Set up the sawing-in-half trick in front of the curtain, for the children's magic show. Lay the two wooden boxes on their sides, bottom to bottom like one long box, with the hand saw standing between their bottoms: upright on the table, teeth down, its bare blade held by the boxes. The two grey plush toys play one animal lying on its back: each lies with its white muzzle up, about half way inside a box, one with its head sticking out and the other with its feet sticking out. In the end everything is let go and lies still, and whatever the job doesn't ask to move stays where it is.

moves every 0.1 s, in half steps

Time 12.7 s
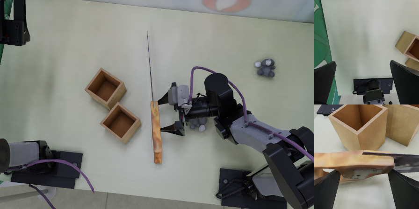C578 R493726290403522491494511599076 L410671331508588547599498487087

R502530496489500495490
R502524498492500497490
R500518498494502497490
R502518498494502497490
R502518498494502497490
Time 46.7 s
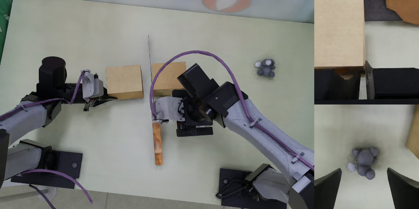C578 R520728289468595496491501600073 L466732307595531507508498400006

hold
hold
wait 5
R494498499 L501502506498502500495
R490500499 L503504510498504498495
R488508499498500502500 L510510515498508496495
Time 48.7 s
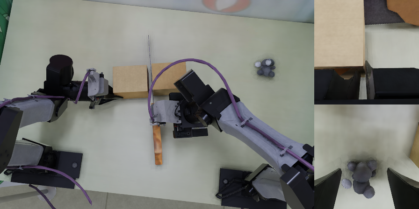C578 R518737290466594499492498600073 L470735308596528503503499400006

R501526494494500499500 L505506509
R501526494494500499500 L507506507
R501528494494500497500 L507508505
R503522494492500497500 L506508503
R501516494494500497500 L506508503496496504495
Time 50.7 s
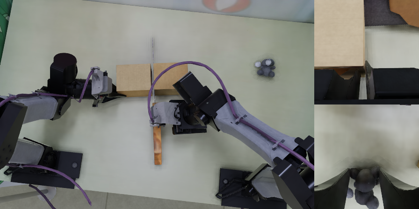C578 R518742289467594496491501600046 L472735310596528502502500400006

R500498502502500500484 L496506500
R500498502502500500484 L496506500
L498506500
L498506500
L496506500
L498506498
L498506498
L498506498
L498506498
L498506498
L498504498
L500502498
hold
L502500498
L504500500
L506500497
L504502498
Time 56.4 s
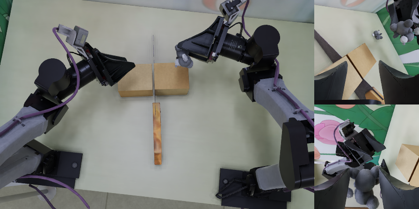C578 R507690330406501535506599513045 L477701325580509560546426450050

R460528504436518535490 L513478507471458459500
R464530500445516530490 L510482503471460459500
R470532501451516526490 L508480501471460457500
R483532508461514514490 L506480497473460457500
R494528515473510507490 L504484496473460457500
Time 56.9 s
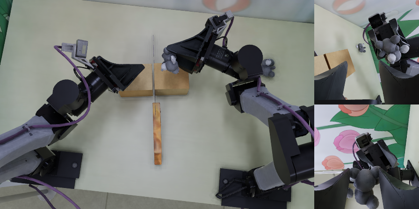C578 R501690327409494541489599490045 L483697320570501572532410470050

R500526516482508502490 L499488492473462455500
R501528512488506499490 L497494488473462455500
R501528510490504499490 L494504485471462457500
R499528508492504499490 L492506481469462459500
R499524506492504499490 L487508475469462459500
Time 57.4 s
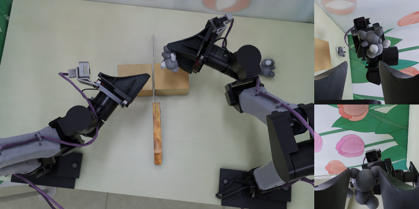C578 R501692329410495544488598485045 L487695311558495581509401488050

R500514504 L485506472471462457500
R500504502 L490510481471462461500
L495512492474464465500
L506502521481470474500
L519486542490478481500
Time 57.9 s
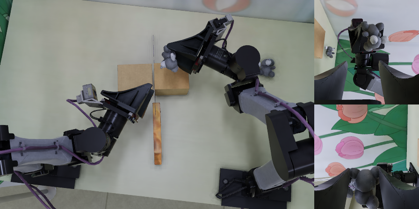C578 R501693329411496545488598484045 L490697306545498589490401502050

L516480538494484487500
L509486523497490492500
L502490514499494494500
L499492512500494496500
L499494512500494498500
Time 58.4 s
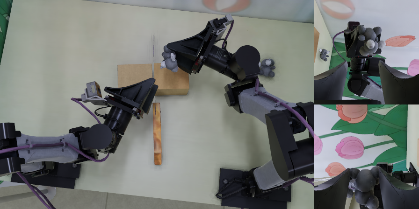C578 R501693329411496545488598484045 L492696309543497590486401503050

L501492512500494498500
L501494510
L501498506
hold
hold
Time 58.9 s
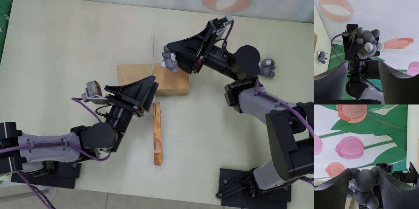C578 R501693329411496545488598484045 L492695310541497591485401503050

hold
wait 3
L498496502502504498500
L496490502504508496500
L501486506503510494500
L507484507505516493500
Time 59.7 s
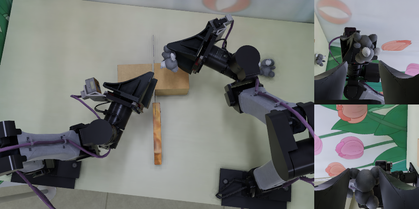C578 R501693329411496545488598484045 L491694312540496592483401502050

L515484508503514494500
L525488507504514496500
L533490506502512498500
L533490508502510498500
L529488509502508498500
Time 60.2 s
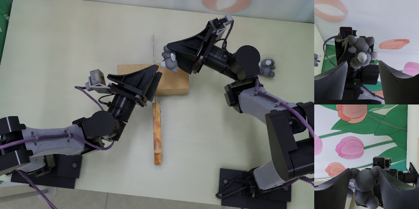C578 R501693329411496545488598484045 L494692316543494590481402502050

L527494509502506500500
L519498504500506500500
L516498502500506500500
L517494504500506500500
L519494504502506500500
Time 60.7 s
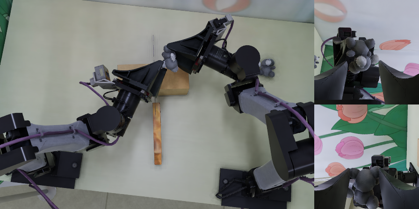C578 R501693329411496545488598484045 L497692319543494590482402502050

L519496504502506500500
L519498504500506500500
L517492504502506498500
L514494500502506498500
L510498497
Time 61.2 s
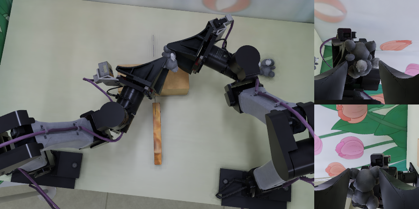C578 R501693329411496545488598484045 L499692320543494590482402502050

L508496495
L507494493
L505494493
L505494493
L506494495
L504496496
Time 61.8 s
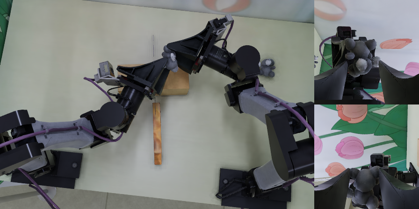C578 R501693329411496545488598484045 L500692320545494589482402502050

L502498498
hold
hold
L500500500500500500460
L500500500500500500460
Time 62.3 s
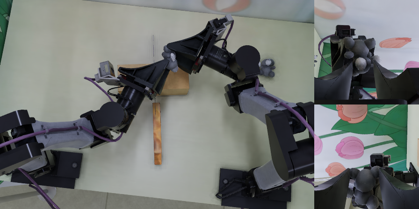C578 R501693329411496545488598484045 L500691320546493589481402502026

L500500500500500500475
L498498500500500500488
L498498500500498500488
L498498500500500500488
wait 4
R500500500502500500530
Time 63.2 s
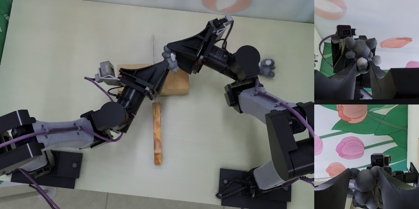C578 R501693329411496545487598484045 L500692320546494589482402502020

R500500500502500500530
R500502500502500500521
hold
hold
hold
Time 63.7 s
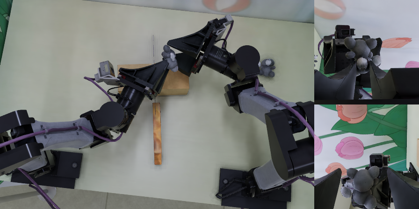C578 R501694329411496545488598484073 L500691320546493589481402502020

hold
hold
hold
R508500499
R514500498
R514500498
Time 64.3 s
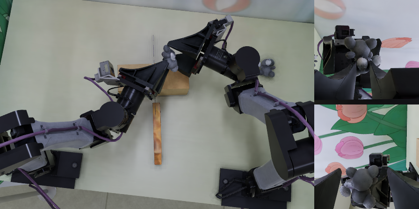C578 R501694329411496545488598484073 L500691320546493589482402502020

R510498499
R510496501
R510496503
R536498500
R562502497
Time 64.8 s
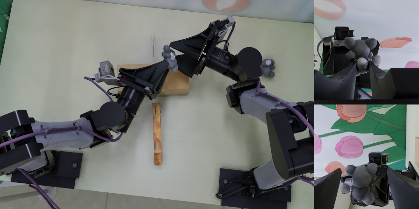C578 R504695329411496545488598484073 L500691320546493589482402502020

R582504493
R585502484500496498500
R574502482500496486500 L488504501505506506490
R564502479503496473500 L474510503508512513490
R556492478516494462500 L460518502513520525490
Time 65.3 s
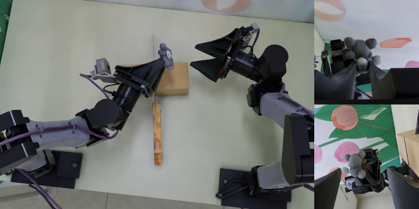C578 R520702327412510547495595470073 L496691321547493588484401501020

R554484482529494454500 L456522499518528532490
R554476494543494449500 L459528493523534540490
R555472502550494446500 L464532486523538544490
R557476508550494444500 L470534481525542547490
R562484515546496443500 L471530479525542547490
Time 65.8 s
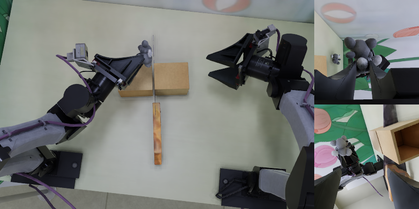C578 R531706322417535544523592469073 L484695325560497580506400492020

R567490519543500439500 L473530477527542547490
R569492520539500437500 L475530475529544545490
R570494518535502438500 L475532475529544545490
R573494520531502438500 L475534475527544547490
R574496518527504439500 L475528475531544545490
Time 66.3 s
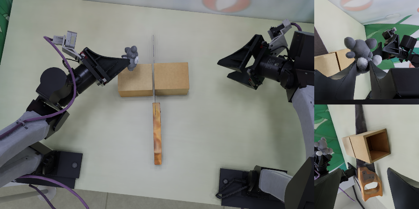C578 R542710322432557547554581478073 L474702325574510566530407480020

R576496518525504439500 L477512478537544540490
R578494515523504437500 L478502484540546538490
R580494515521506437500 L478502486540546536490
R580492515519506437500 L477502489542546536490
R582492513517508440500 L477504489544546535490
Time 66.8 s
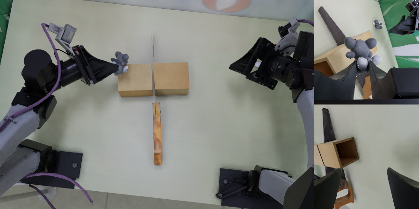C578 R554715321456574551579559483073 L467707323584521550544419460020

R582492511515508440500 L477506493546546533490
R582492509513508440500 L475508495548546531490
R581492507511508440500 L474514499548546531490
R581494505511510440500 L474516499550546531490
R581496501511510440500 L474518503553548528490
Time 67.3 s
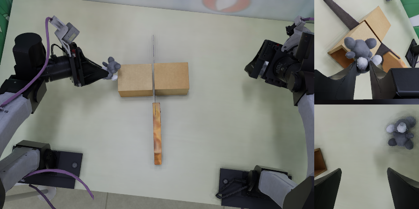C578 R567717322484581556594531482073 L460711321589533532546436439020

R578500497509510439500 L473518507557548526490
R570520496504508445500 L473522509559548524490
R566532501504508449500 L473524509561548521490
R549542505502508466500 L473530511561548519490
R533548504498506478500 L473534513560548517490
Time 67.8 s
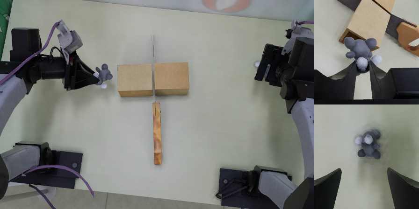C578 R578723324509579560598504480073 L453717318589542515535456417020

R518534502497504488500 L475538513562548515490
R510518497495502492500 L475542511562548515490
R506500497 L475548509560548513490
R504496502 L473552509556546514490
R504496502 L487556512550542515490
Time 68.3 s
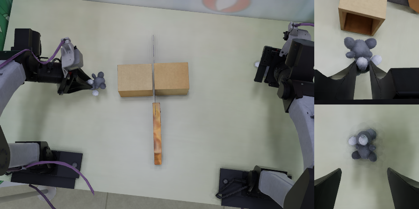C578 R579727324511580558598501480073 L448726316588548503513482403020

R504496502 L503554512546540513490
R502496502 L529542509529530511490
R500496502 L551534504517520506490
R500496502 L541526491502510504490
R500496502 L520522480488502501490
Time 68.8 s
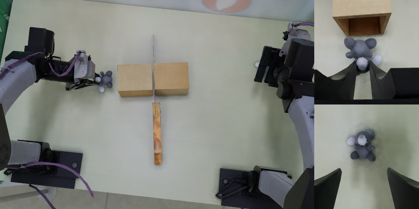C578 R580727324513580558598499479073 L453731319586552500499502400020

R500496502 L506516483488500501490
R500496502 L505512489492502501490
R500496502 L507512489494502501490
R500496502 L507512491
R500496502 L505510491
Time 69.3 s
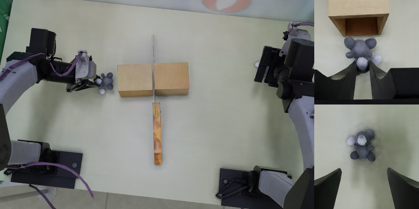C578 R580727324513580558598499479073 L453732318585552499499500400020

R500496502 L503510494
R500496502 L502506496
R500496502 L502504498
R500496502
R500496502
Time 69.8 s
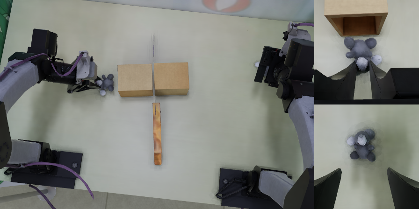C578 R580727324513580558598499479073 L453733318585552498499498400020

R500496502
R500496502
R500496502
R500496502
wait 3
R497508506502502500500 L508498503
R493518511 L517498506498502502490
R495528513 L525500503
R496544504 L525500507
R500552498494504501500 L517496508
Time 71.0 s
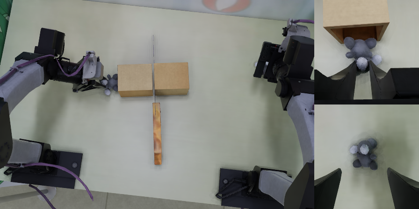C578 R579727328513577562598500480073 L458734318585553496497499400020

R499556492492504501500 L506498503
R498560486490504501500 L500498504
R498560486490504501500 L500498504
R498558486490504501500 L509498505
R498556484490504501500 L517500506
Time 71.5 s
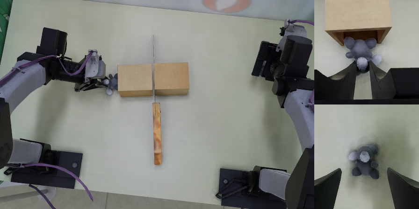C578 R580732331513577562598500479073 L459733319585553497497499400020

R500556482490504501500 L523502504
R500554482490504501500 L524504501
R498548480490504501500 L516504498
R498540478490504501500 L512506497494498501490
R498534478492504501500 L510506499
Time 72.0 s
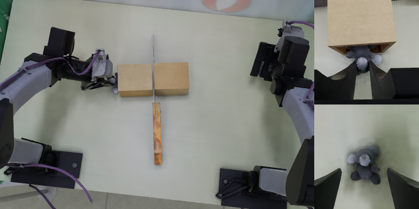C578 R580735331513578562598500479073 L463734319585553497497499400020

R498532478492504501500 L514506498
R498532478492504501500 L510504499
R498532478490502501500 L510504499
R498526482492502501500 L510504501
R499514490 L510504499
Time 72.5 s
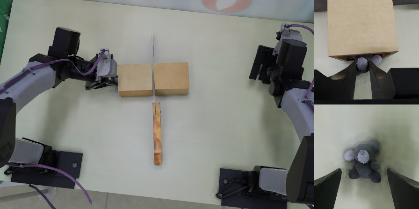C578 R580739329513579559598500478073 L466734320585552497497499400020

R499506494 L504504498
hold
hold
hold
R500500500500500500460
